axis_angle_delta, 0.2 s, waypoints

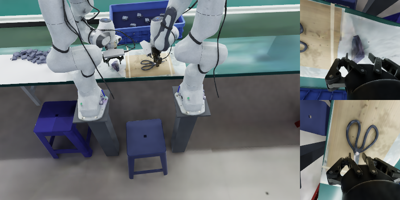R 302 -117 11, -1 1 -100, 96 29 0, 48. L 311 187 10, 0 0 -100, -21 98 0, 80. Camera -710 -24 934, 59 -2 -80, -6 -100 -1

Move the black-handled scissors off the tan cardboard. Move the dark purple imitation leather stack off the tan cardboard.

right position: 0.0 -0.2 0.3; rotation: -0.54 -0.80 0.27 0.5; gripper: 4.7
left position: 0.0 0.0 0.0; gripper: 7.9
